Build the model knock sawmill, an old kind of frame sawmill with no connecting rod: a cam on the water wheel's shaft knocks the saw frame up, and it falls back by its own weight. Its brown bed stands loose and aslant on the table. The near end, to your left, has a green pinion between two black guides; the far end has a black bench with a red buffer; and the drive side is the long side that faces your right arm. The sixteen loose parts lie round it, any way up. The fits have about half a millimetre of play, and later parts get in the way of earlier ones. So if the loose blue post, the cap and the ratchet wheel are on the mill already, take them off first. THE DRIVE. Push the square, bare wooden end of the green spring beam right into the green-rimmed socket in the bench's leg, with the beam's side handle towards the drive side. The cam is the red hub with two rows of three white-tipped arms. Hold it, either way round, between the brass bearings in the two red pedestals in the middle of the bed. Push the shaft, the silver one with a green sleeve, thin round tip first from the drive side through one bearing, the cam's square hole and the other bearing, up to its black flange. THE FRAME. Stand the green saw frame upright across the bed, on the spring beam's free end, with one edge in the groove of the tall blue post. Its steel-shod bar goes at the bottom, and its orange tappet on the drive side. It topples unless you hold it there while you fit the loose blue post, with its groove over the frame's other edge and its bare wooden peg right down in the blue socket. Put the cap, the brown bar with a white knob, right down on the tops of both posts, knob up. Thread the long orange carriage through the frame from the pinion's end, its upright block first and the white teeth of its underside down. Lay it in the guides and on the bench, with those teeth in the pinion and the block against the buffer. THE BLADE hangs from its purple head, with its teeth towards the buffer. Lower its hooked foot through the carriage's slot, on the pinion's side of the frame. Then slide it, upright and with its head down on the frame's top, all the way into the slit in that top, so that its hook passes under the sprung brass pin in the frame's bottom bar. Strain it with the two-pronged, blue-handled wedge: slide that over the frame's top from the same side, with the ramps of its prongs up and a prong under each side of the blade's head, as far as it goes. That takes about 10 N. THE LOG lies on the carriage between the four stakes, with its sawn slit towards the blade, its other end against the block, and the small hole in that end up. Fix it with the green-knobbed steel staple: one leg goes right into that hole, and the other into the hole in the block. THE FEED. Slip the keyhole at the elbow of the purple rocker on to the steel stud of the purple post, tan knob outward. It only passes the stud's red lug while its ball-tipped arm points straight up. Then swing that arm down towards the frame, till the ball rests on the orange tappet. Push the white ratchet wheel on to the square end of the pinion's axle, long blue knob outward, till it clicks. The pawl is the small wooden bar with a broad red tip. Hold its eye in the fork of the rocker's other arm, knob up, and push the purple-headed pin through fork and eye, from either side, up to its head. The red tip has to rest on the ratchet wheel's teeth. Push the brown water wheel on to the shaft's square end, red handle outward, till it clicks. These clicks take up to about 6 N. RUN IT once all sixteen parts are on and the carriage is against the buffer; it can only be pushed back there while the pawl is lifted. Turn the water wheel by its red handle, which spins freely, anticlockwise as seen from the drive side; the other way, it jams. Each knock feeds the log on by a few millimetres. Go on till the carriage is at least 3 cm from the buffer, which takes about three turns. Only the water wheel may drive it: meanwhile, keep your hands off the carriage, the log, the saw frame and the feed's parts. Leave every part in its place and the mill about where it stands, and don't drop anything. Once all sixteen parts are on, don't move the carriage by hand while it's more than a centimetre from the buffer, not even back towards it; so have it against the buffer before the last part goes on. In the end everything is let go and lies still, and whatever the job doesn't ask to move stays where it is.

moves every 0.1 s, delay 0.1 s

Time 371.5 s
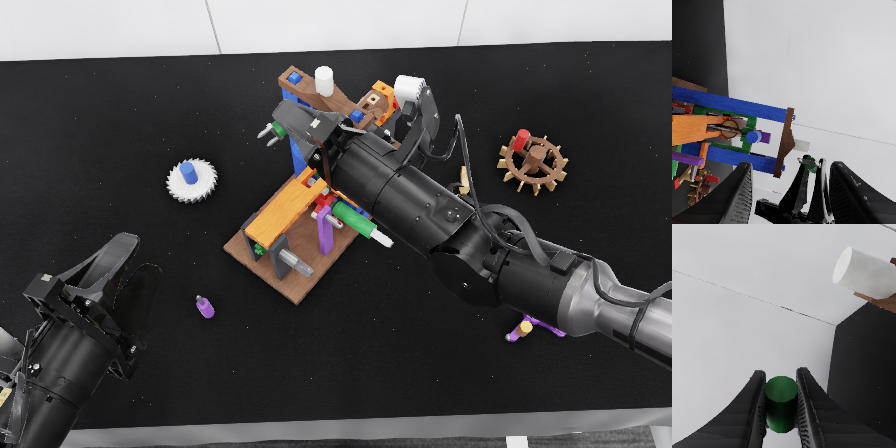C562 R492604334429502570530591527015 L457613299533512594489402517041

R526483512523501486490 L502496498502502501500
R524485511522501485490 L504493499503503501500
R522488510522500484490 L506491499504503501500
R521490509521500483490 L508489499505504501500
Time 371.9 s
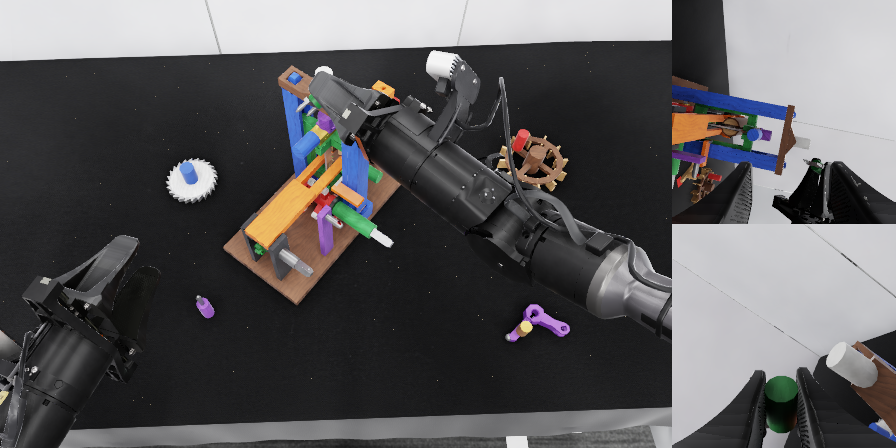C562 R500600339430497571544577546015 L457612299534511593491402515041

R519492508519499483490 L509487500505504501500
R518493508518499483490 L510487500505505501500
R517495509517499482490 L510487499506505501500
R516495511517498482490 L510488499506505502500
